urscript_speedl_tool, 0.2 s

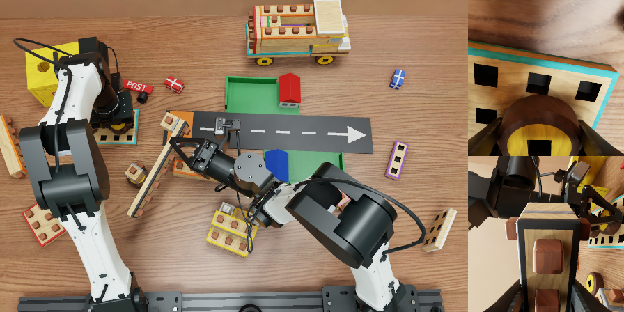R -115 767 304, -88 0 48, 8 99 15, 31. L -276 877 402, 0 100 1, 99 0 16, 51. Camera 908, 1 94 34, 100 -1 0

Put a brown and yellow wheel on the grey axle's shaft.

speedl(in_tool([0.000, 0.000, 0.000, 0.00, 0.00, 0.00]), a=5) # right
rq_move(207) # right
speedl(in_tool([0.000, 0.013, -0.081, -0.01, 0.02, 0.13]), a=5) # left
rq_move(151) # left
